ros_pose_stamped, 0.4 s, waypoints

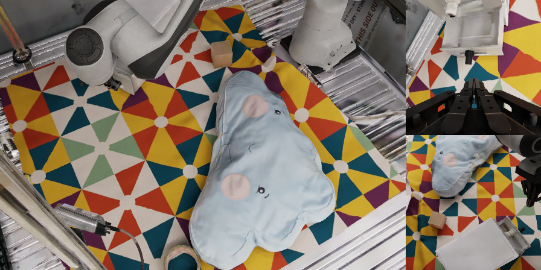R 663 -99 171, -7 -50 -87, -55 74 -38, 2. Camera 733 606 976, -24 -45 -86, -88 48 0
pose: {position: {x: 0.6630, y: -0.0991, z: 0.1712}, orientation: {x: 0.268, y: -0.928, z: 0.237, w: 0.107}}
gripper: {position: 0.0016}

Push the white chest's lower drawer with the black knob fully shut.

pose: {position: {x: 0.6817, y: -0.1088, z: 0.1529}, orientation: {x: 0.233, y: -0.929, z: 0.264, w: 0.115}}
gripper: {position: 0.0005}
